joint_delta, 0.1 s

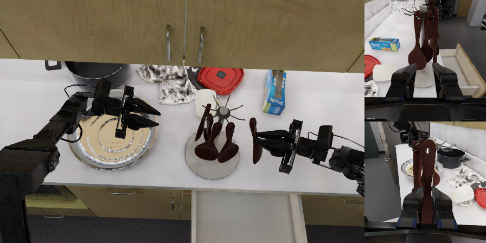R joints -17 31 23 87 84 -145, 430 -209 241, 32 94 -11, 95 -32 0, 12. L joints -1 40 -5 -79 84 127, 474 81 244, -5 -98 -20, -100 5 1, 29. Camera 59 4 1021, 47 0 -88, 4 -100 2

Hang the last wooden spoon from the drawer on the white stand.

R500501494502501502488 L500500500500500500499
